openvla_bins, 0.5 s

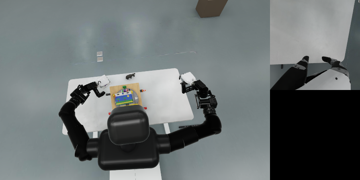R 375 -71 1155, -24 23 94, -23 -96 18, 30, tips -3 141 199, -2 174 212, -20 118 166, -41 123 160, -62 131 156. L -262 -50 1253, 0 20 98, 81 -57 11, 25, tips 13 119 201, 14 165 216, 27 115 170, 49 119 164, 70 124 158. Camera 1151, -1 -49 -87

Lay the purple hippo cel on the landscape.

128 128 128 128 128 128 83 128 128 128 128 128 128 128 128 128 128 128 128 128 128 128 180 111 60 143 139 163 0 128 128 128 128 128 128 128 128 128 128 128 128 128 128 128
